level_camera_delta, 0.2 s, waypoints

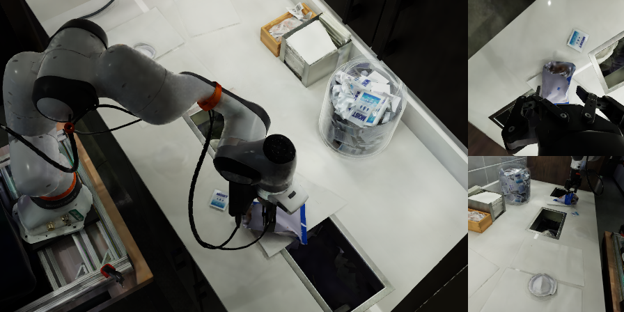R 85 1398 595, -3 100 1, 1 -1 100, 88. Camera 1484, 0 88 48, 100 0 0

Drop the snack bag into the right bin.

R501521500499500497500
